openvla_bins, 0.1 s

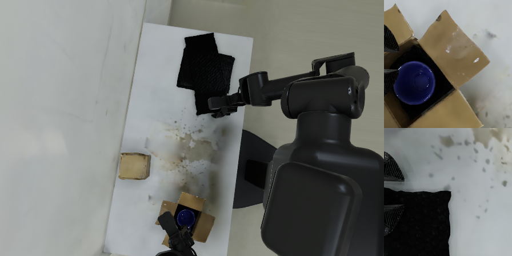R 112 -85 1138, -42 16 90, -17 -98 10, 31. L -51 433 936, -9 16 98, 85 -50 16, 23. Camera 1148, 0 -10 -99

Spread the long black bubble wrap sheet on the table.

128 128 128 128 128 128 0 128 128 128 128 128 128 57
